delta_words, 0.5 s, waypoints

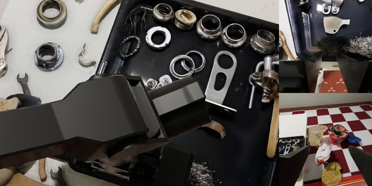R 365 474 47, 33 62 71, 90 0 -43, 85. L -28 716 131, 0 100 0, 95 0 -30, 31. Camera 749, 0 95 31, 100 0 0

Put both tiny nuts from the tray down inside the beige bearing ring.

R right 0 tipaway 0 L left 1 down 31 near 1 tipaway 0 open 1
